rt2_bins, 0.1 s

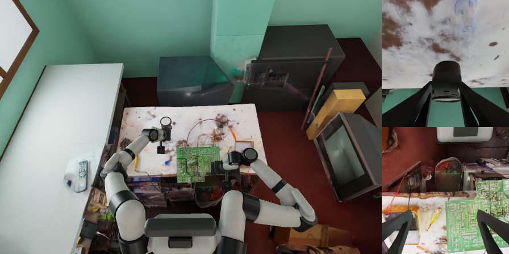R 313 -180 160, 2 1 -100, 2 100 1, 89. L 593 147 81, 51 -3 -86, 6 100 0, 37. Camera -83 -45 1239, 53 2 -85, 0 -100 -3

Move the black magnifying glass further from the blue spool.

0 128 128 128 128 128 128 3 128 126 122 127 129 132 255
